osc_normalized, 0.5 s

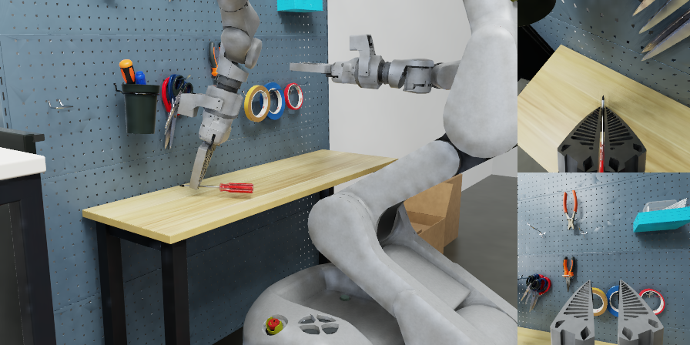R 484 -131 301, 99 15 6, 15 -99 0, 62. L 510 268 33, 27 20 -94, 49 -87 -4, 5. Camera -427 1167 339, 62 -75 -21, -77 -63 -1

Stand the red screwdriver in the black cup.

[0.000, 0.000, 0.000, 0.000, 0.000, 0.000, -0.06, -0.141, -0.003, 0.301, -0.052, -0.468, -0.222, 1.00]
